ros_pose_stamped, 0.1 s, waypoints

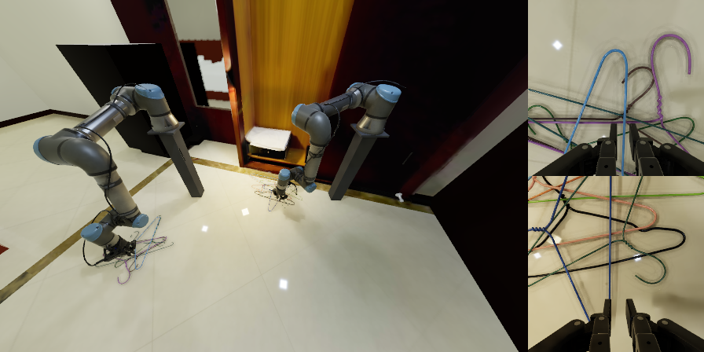R -119 -112 104, 11 3 -99, -51 -85 -8, 20. L -559 846 77, 1 0 -100, -61 79 -1, 17. Camera -891 -8 1075, 73 2 -68, 3 -100 0
right_pose: {position: {x: -0.1187, y: -0.1117, z: 0.1037}, orientation: {x: -0.961, y: 0.269, z: -0.047, w: 0.030}}
right_gripper: {position: 0.0199}
left_pose: {position: {x: -0.5594, y: 0.8457, z: 0.0773}, orientation: {x: -0.324, y: 0.946, z: -0.003, w: 0.002}}
left_gripper: {position: 0.0170}

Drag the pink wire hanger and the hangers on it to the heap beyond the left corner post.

right_pose: {position: {x: -0.1494, y: -0.1551, z: 0.1619}, orientation: {x: -0.961, y: 0.270, z: -0.047, w: 0.029}}
right_gripper: {position: 0.0201}
left_pose: {position: {x: -0.5592, y: 0.8455, z: 0.0772}, orientation: {x: -0.327, y: 0.945, z: -0.002, w: 0.002}}
left_gripper: {position: 0.0175}
